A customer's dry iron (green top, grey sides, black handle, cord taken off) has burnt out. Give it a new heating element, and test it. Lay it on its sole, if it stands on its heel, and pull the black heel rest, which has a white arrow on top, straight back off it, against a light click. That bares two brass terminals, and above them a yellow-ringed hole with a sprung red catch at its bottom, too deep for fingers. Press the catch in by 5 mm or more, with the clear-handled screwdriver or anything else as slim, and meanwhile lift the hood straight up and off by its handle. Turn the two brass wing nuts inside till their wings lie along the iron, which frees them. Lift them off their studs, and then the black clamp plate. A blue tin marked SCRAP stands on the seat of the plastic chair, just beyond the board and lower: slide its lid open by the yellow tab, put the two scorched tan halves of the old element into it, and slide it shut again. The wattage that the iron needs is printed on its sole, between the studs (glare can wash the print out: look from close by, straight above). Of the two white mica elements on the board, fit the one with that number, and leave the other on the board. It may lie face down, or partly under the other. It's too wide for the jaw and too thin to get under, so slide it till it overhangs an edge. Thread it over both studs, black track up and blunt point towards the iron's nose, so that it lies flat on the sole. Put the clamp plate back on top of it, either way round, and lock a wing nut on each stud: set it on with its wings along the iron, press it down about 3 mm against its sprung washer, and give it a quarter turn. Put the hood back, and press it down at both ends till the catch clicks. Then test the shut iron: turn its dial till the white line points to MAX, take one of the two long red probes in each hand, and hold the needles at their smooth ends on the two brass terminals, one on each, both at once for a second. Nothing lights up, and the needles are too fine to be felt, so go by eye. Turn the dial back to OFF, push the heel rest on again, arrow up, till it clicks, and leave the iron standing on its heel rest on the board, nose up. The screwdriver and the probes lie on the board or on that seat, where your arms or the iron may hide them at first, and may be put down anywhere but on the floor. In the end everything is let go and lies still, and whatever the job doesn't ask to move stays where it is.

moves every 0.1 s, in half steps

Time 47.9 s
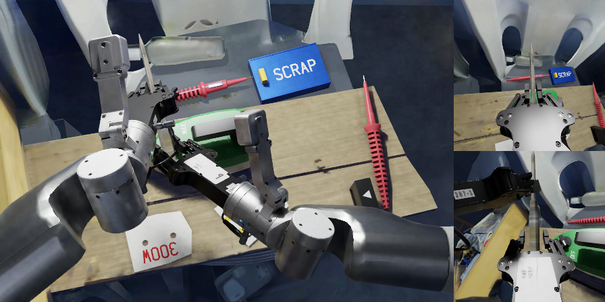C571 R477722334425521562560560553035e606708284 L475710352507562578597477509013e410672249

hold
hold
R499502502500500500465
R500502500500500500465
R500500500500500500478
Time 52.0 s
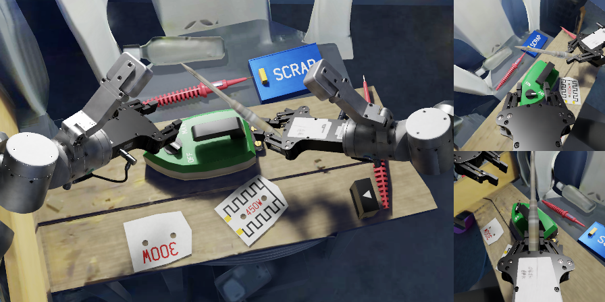C571 R516733344414545522536524590019e633682281 L480718343556564553573493432041e404667240

R570524529510474478490 L504524501500534506500
R572526531512474479490 L502526501500532506500
R545516521507486488490 L501516503500520504500
R545518523505486487490 L502516501500518504500
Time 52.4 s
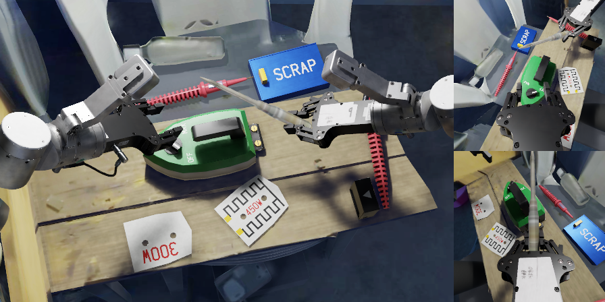C571 R528737348417555511523515596019e633678283 L480721343563566541558495419041e406666244

R555524519507478481490 L505518498500528506500
R546518526508486486490 L503516499500522504500
R543518523507484488490e489504511 L501514503500520504500
R554526520506478485490e483506517 L504520500500526506500
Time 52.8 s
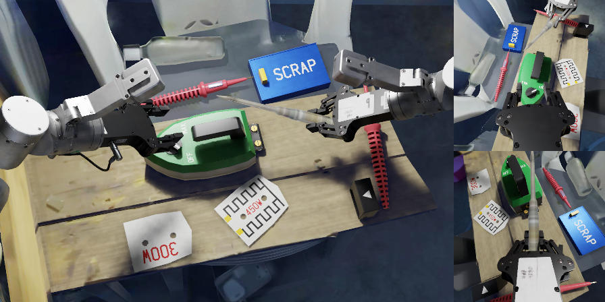C571 R538742351423563502509508599019e631677286 L481724342567568530543498410041e408665249

R548522525504484489490 L506518500500520504500e516508525
R548522525505484487490 L508520501500520504500e518512526
R555528523506480483490 L511524498500526504500
R553526524506482485490 L513524500499522504500
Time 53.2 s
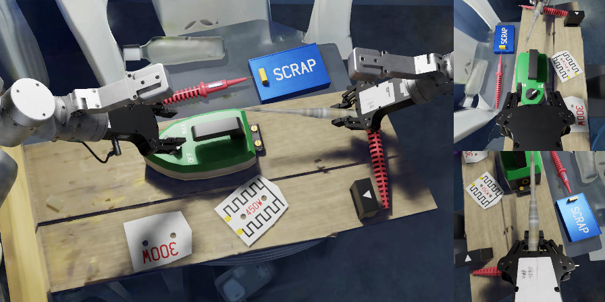C571 R549747355430571495496504600019e627677290 L483728342569570519527500404041e412666255

R551526523506482485490 L516528504499512504500
R552528522506482485490 L521528506
R545524521505486487490 L523526502
R529514513504490491490 L515522499
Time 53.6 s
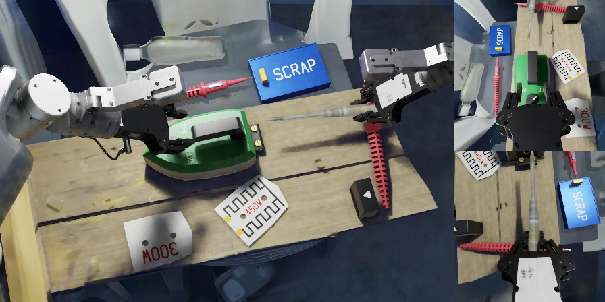C571 R558752359438578490485501599019e623677294 L486731343569571517524500403041e415668259

R520516510504488491490 L507512498
R518520509504486489490 L501508498
R512518507503490493490 L499506497
R497508501e489486513 L501506498
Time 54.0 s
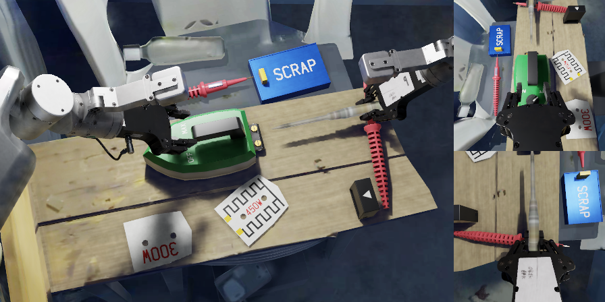C571 R560755361443581487478500597019e619677296 L487732343569571517523500403041e415668259

R490506498e495482509 L501506498
R488504498 L501506498
R485504494 L501506498
R485504494
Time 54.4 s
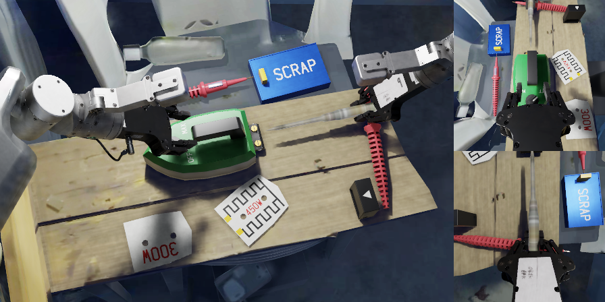C571 R558755360444581487477500597019e618675298 L487733343569571516523500403041e416668259

R485504494
R489504496
R495504496
R499504497e499492504
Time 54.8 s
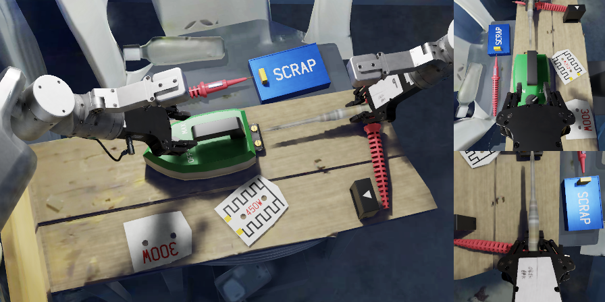C571 R556756360443581487477500597019e618675298 L487733343569571516523500403041e416668259

Re499490504
hold
hold
hold
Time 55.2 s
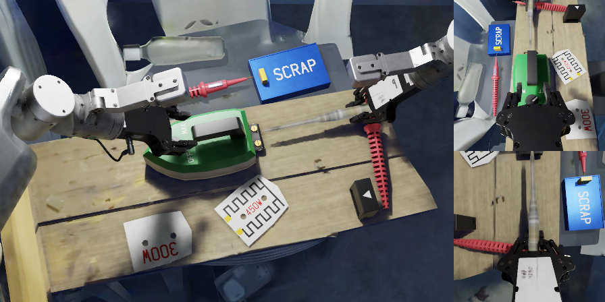C571 R557756360444582487477500597019e618674298 L487733343569571516523500403041e416668259

hold
hold
hold
hold
